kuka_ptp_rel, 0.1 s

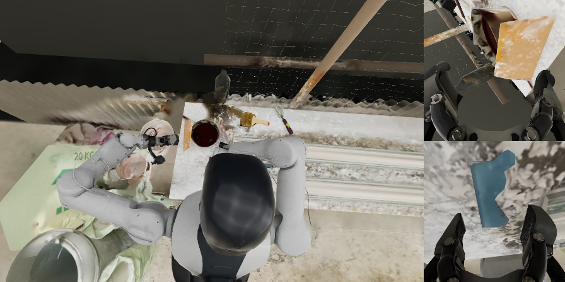R joints -146 95 131 -106 128 38 -10, 282 -8 35, 0 0 -100, -24 -97 0, 76. L joints -27 -16 54 -95 121 27 42, 389 259 140, 22 -84 -50, 5 52 -85, 101. Camera 64 43 1172, 32 1 -95, 7 -100 1

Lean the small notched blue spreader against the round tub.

R: PTP_REL {A1 -0.78, A2 0.34, A3 -0.30, A4 0.40, A5 -0.09, A6 -0.43, A7 -0.35}
L: GRIP(102.2)
